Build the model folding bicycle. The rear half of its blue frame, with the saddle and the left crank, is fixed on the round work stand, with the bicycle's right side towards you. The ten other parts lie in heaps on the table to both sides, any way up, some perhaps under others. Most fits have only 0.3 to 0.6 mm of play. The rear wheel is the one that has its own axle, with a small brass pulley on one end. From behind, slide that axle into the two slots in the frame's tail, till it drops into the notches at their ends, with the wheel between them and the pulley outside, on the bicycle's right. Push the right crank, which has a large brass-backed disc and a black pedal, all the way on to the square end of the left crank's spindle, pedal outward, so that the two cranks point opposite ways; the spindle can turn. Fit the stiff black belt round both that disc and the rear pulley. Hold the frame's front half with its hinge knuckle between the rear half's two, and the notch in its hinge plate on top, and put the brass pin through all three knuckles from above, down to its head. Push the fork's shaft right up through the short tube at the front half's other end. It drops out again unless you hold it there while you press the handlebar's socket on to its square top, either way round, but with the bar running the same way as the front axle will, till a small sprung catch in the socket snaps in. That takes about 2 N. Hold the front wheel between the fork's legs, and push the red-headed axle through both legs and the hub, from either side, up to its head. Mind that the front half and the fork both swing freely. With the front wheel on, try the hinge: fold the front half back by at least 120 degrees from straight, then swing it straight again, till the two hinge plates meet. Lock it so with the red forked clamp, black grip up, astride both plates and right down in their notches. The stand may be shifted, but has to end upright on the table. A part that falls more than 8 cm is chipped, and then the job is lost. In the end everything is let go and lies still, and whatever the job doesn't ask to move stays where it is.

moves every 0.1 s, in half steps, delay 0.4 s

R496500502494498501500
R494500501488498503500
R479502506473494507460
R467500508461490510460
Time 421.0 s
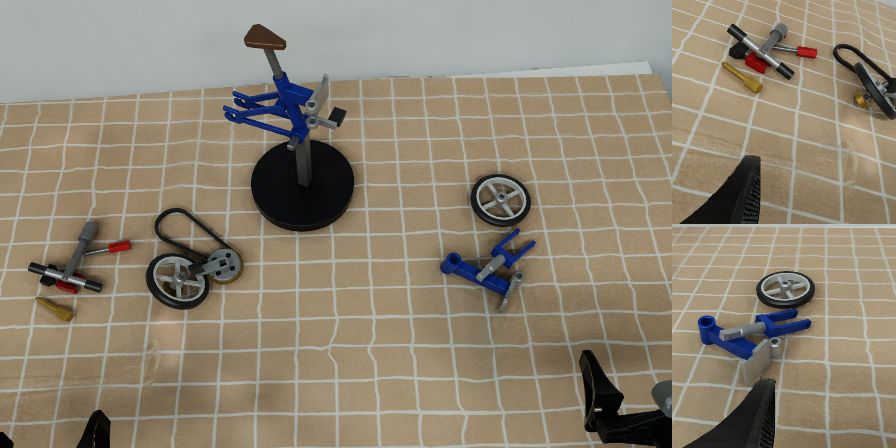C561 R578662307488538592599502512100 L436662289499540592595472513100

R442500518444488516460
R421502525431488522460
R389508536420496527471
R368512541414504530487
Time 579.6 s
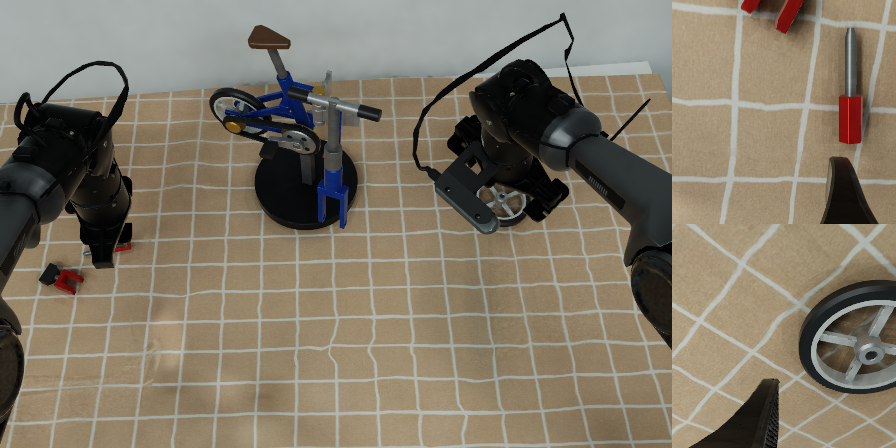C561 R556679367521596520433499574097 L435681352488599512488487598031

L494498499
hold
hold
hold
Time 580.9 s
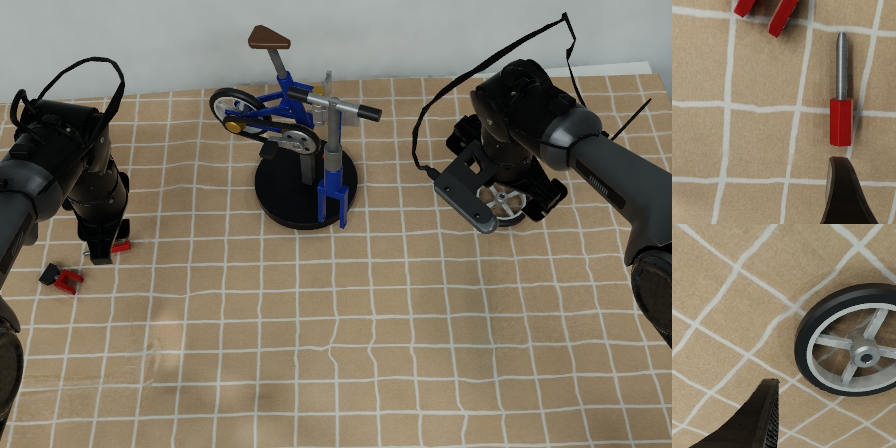C561 R555679367520596520433498574097 L435680353488599512487486598031

R506538501 L496524500492496499500
R506528501 L496516500
R504524498 L498514498496498500500
R504524496 L500516500496498500500
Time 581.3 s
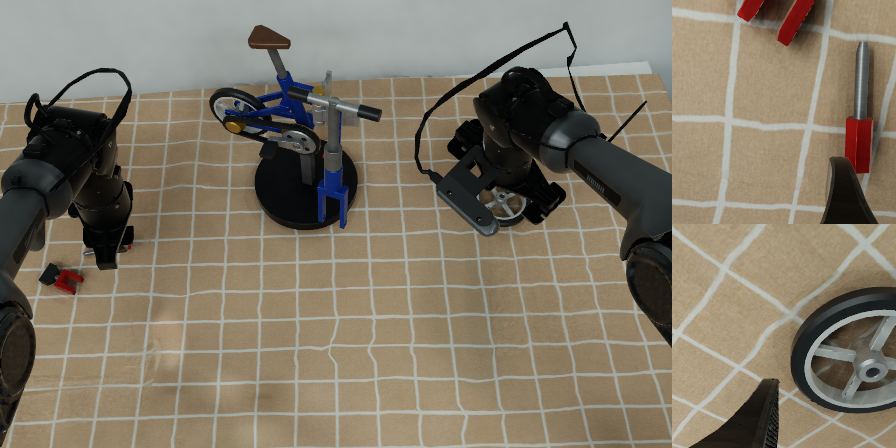C561 R557685369518596520432498573097 L434687353488599506485492598031

R506526497 L500518500494498499500
R506528497 L500518498494498499500
R506524497 L500514498
R504516496 L500508498
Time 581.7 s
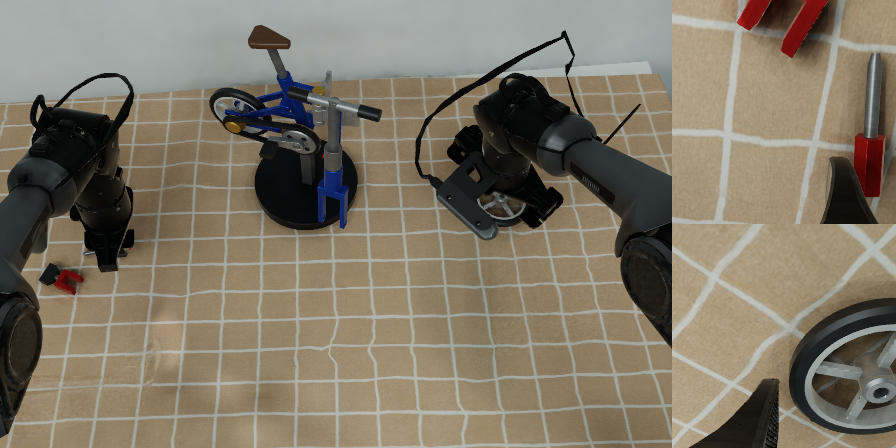C561 R557688369518596520432497573097 L433690353487599503483495598031

R504512496
R504508496
R504508496
R504508496
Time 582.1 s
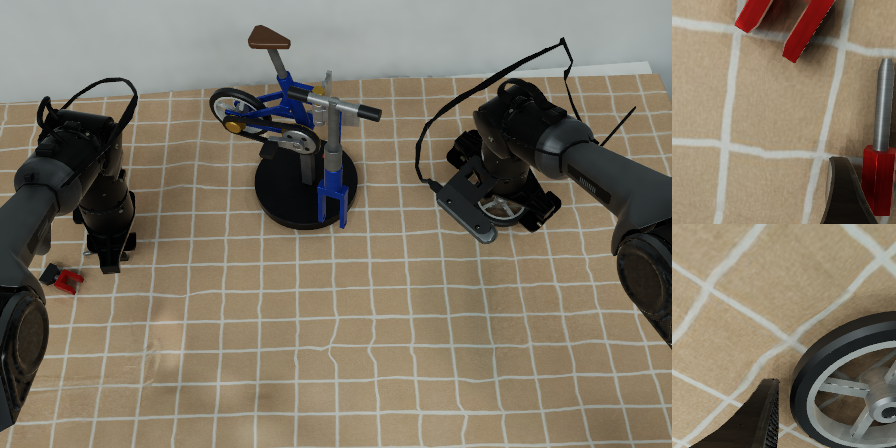C561 R557691370517596520432497573097 L433693353487599500483497599031

R504506496
R504504496
R504502498
hold
hold
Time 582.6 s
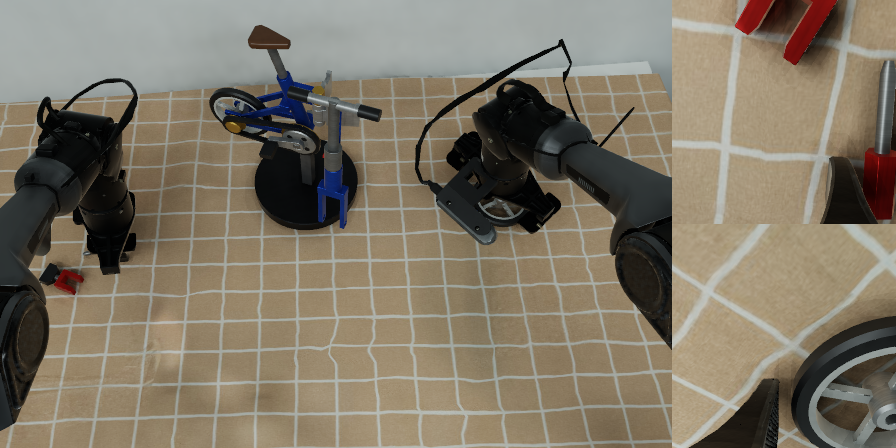C561 R557692369518597519432498573097 L433693353487599500483498599031

hold
hold
R500500500500502500460 L502498500500500500469
R500500500502502500460 L502500500500500500469
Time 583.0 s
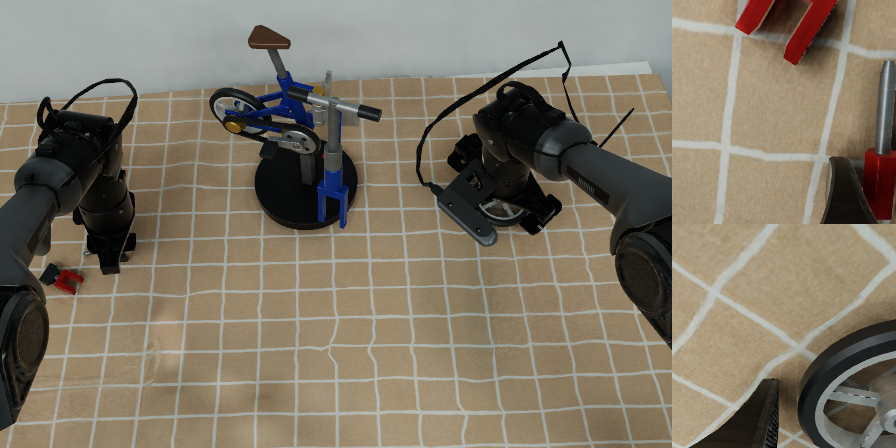C561 R558692369518597519432499573097 L433693353487599500483498598031

R498500500502500500460 L502500500500500500483
R498500500500500500460 L500500500500502500488
R498500498500500500460 L500500500500502500488
R498500498500500500460 L502500500500502500488
R498478498 L500478500506502501490
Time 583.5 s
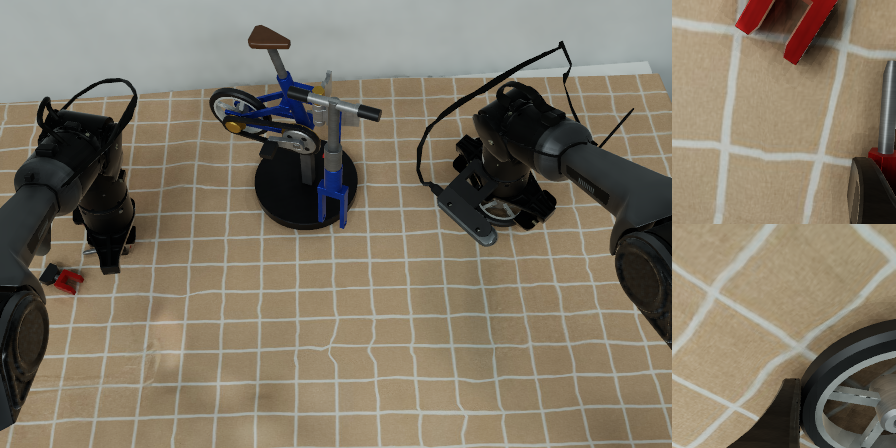C561 R558692369518596519433498574079 L433693353487599500483498598012

R498458498 L502458502512502499490
R498440498498498500490 L500442502516502498490
R498424500 L500432504520502498490
R494438501 L500452504514502498490
R494458501 L500472504510502499490
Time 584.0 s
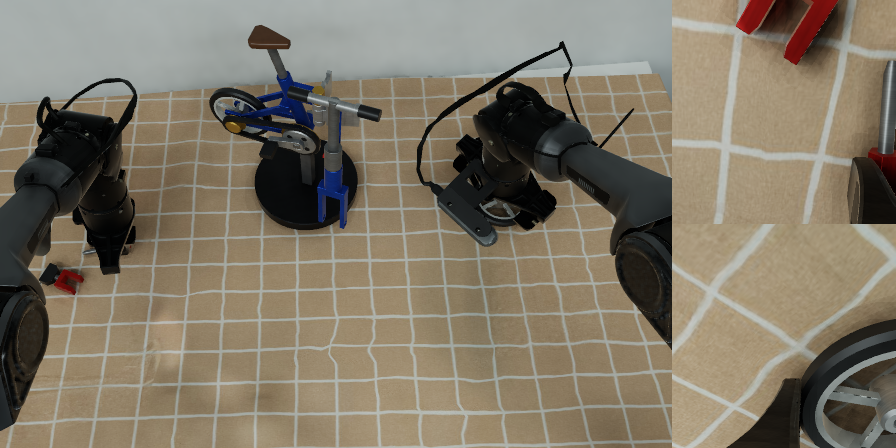C561 R558692369519596519433498574079 L433692353487599501483497598012

R494476501 L500488504506502499490
R492482501 L500494502
R492480503 L500494502
R492480503 L500492504
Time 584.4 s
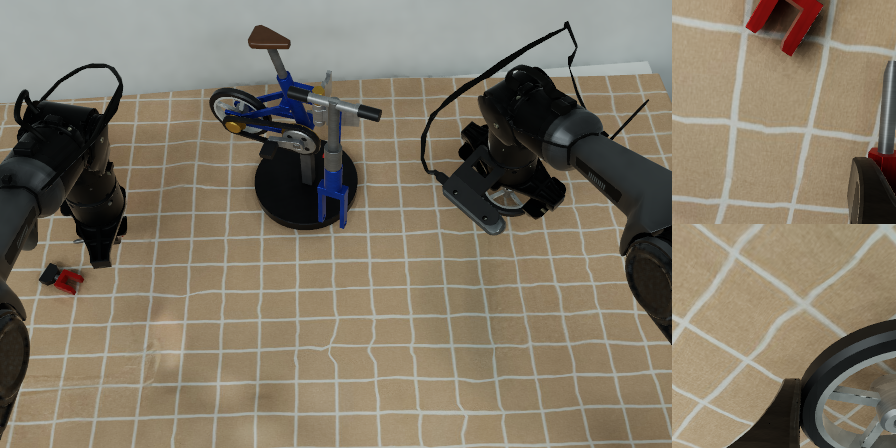C561 R559685369520596518432500573079 L433684352488599507482491598012

R494484503 L500492504
R496488502 L500496502
R498494500
hold
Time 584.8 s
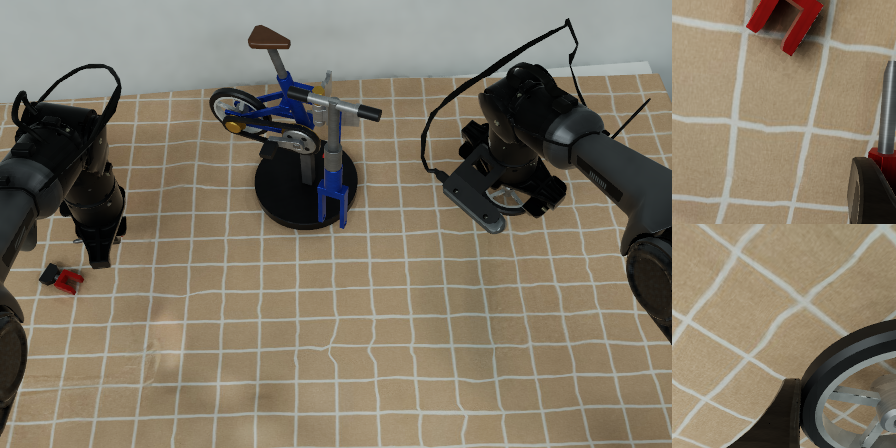C561 R559684369520596518432500573079 L433684352488599508483490598012

hold
hold
hold
R492500499506502503490 L504498500500506502490
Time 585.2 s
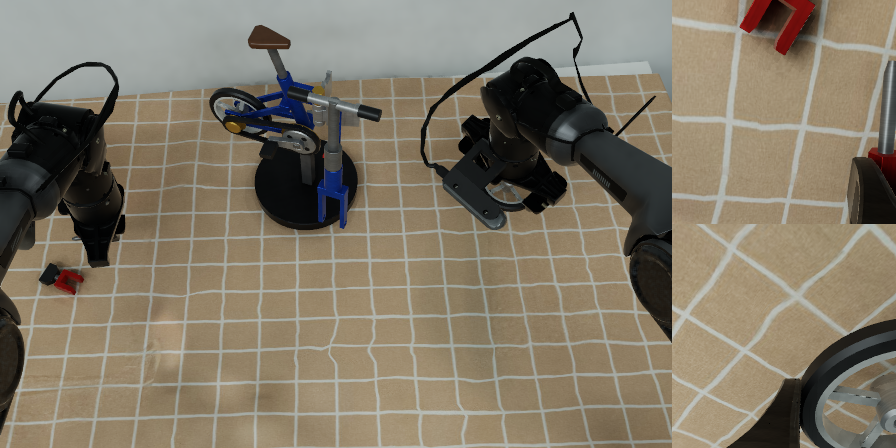C561 R558682369519596519432499574079 L433683353488599509483489598012

R484500496512506503490 L508498501502514504490
R465498488527514511490 L516494502505532511490
R447500484540522519490 L522492502508546515490
R430498478550528536490 L532488504512566521490
R416496476557532551490 L536486506515578526490
R405492469550534572490 L540482507517590530490
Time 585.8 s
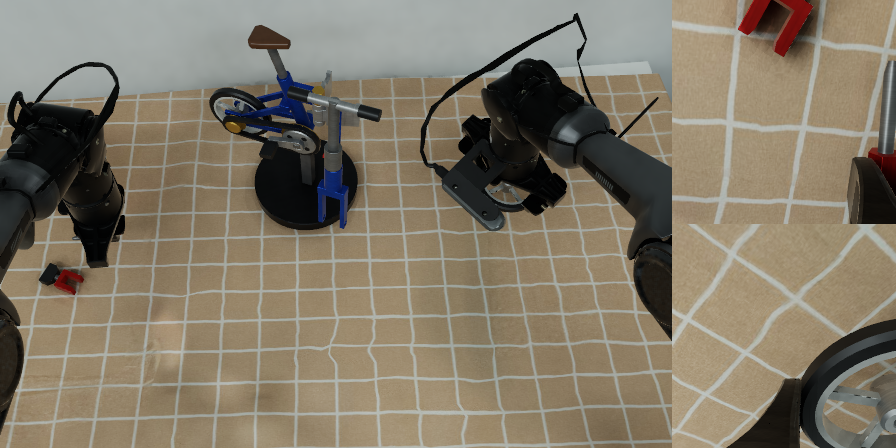C561 R557682368518596521434496575079 L433683352488599510487488598012

R395490466542534587490 L543482509518596534490
R392490462525532597490 L545480509520602536490
R392488460510528604490 L549478510520602538490
R405488467501522595490 L551478510522602541490
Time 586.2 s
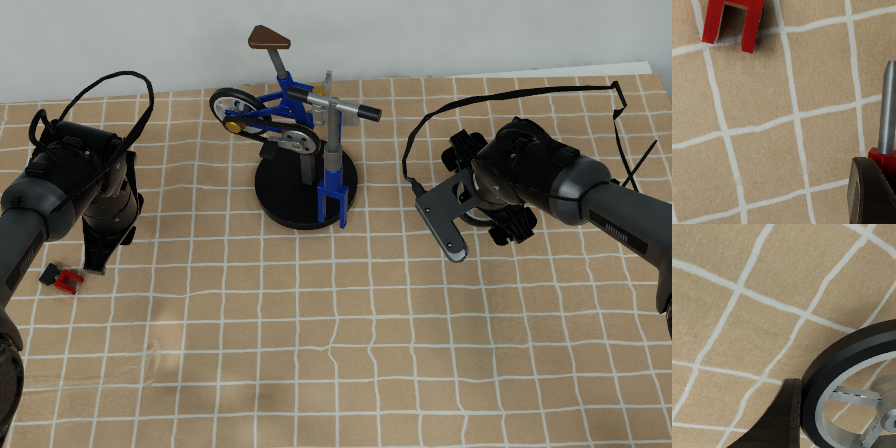C561 R547681363505590543450465579079 L438681352485597521522483596012

R429490474493516576490 L535482508517570528490
R429490470485516579490 L537482508517570528490
R422492461472512585490 L541482509518578532490
R416494456463512594490 L551480508522594541490
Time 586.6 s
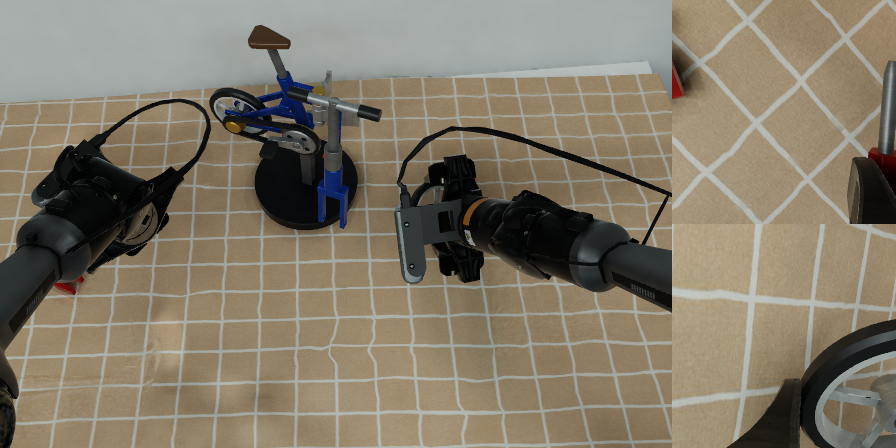C561 R532680357473577558490438578079 L444679352484591539571483568012

R420498457451508593490 L557478509525600543490
R427500455448502587490 L562476507527600545490
R436500461447498575490 L562474507531598546490
R444502461448494565490 L562474505531596546490
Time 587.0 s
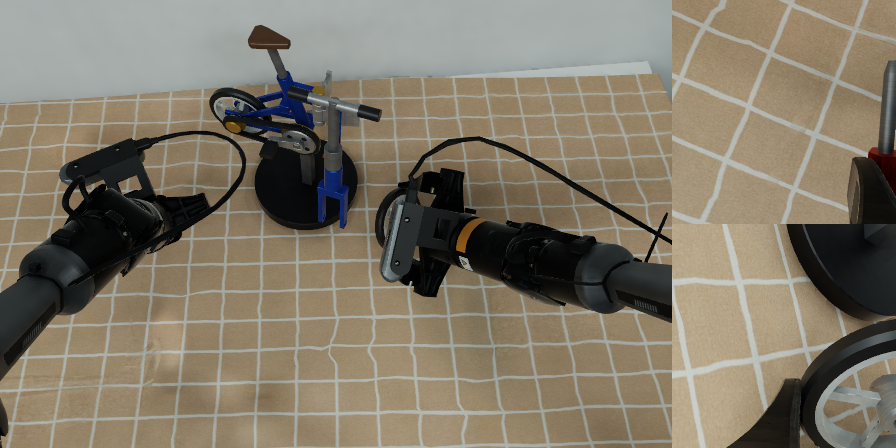C561 R520677353448563557525447581079 L450677353490585552594492532012

R454502465451492555490 L562474505535594546490
R457498471456492547490 L562474505537594548490
R466488478463492538490 L562476503541592549490
R474482483470492531490 L564476501545590549490
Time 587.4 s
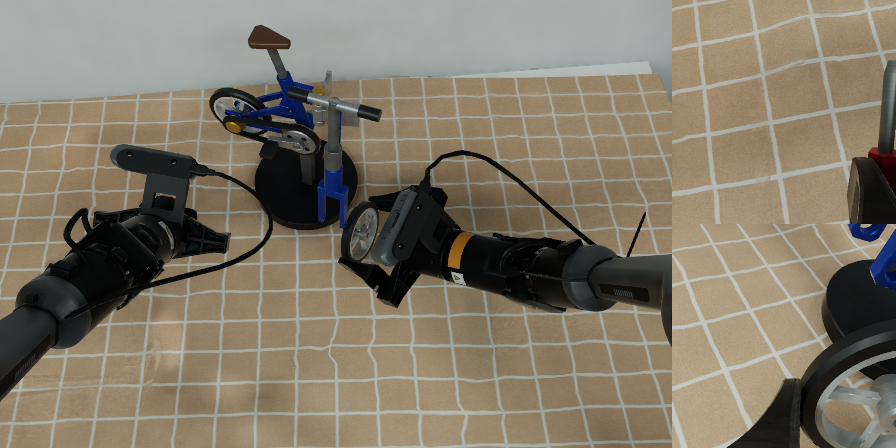C561 R509676348425547546544486588079 L458674353503576565597514479012

R483472490482492520490 L562476501547584548490
R491464495488494513490 L558476503549578546490
R496464498493496507490 L552476504548568540490
R498460502497496506490 L548482501544562535490
